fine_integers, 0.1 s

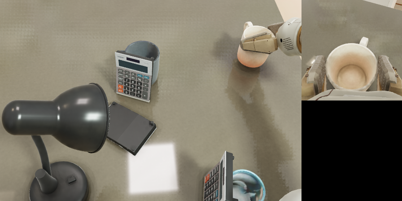R 768 -327 99, 72 39 -57, 47 -88 -1, 93. Camera 159 32 671, 59 -6 -81, -10 -100 0
76755,-32676,9928,-25220,-6269,-13092,9311

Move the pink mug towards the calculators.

74501,-30908,11308,-25166,-6465,-13203,5216
